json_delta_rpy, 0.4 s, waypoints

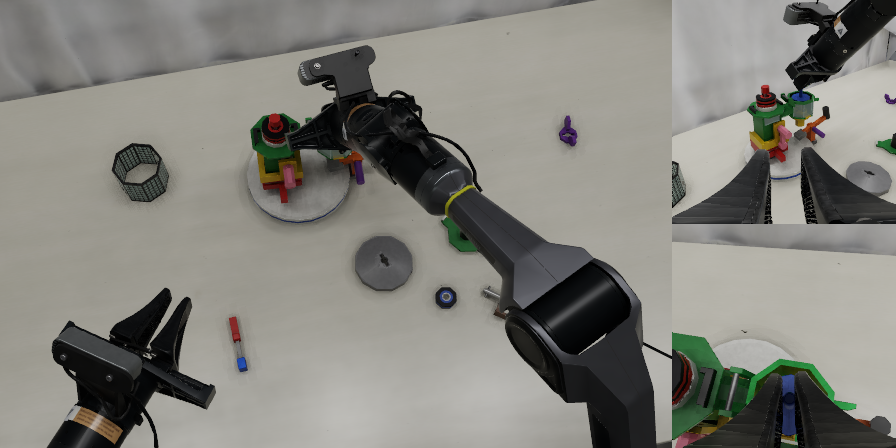R 524 -62 163, 64 17 -75, 23 -97 -2, 6. L 260 145 246, 84 -51 -17, -52 -86 0, 17. Camera -6 9 986, 42 -5 -91, -13 -99 0

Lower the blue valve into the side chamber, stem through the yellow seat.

{"right": {"position": {"x": 0.3, "y": 2.0, "z": -22.0}, "rotation": {"roll": -1.0, "pitch": 0.9, "yaw": -0.2}, "grip": 0.00}, "left": {"position": {"x": 0.6, "y": 0.0, "z": -0.7}, "rotation": {"roll": 0.1, "pitch": -0.1, "yaw": -0.1}}}
